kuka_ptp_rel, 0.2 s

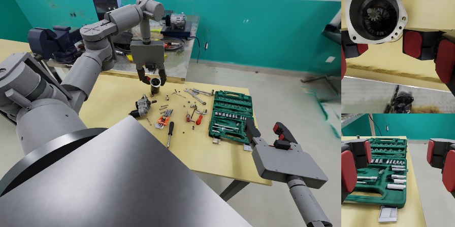R joints 116 -95 32 85 -24 -39 -136, 712 41 143, 80 53 -28, 55 -84 0, 106. L joints -9 48 10 -36 -92 88 140, 606 718 81, 8 10 -99, -69 72 2, 41. Torso joints 476. Base. Head 46 48. Camera 118 44 690, 47 48 -75, 71 -70 0

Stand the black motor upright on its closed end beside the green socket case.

L: PTP_REL {A1 -2.48, A2 -0.61, A3 -0.74, A4 -2.57, A5 0.47, A6 2.98, A7 -1.19}
L: GRIP(32.4)
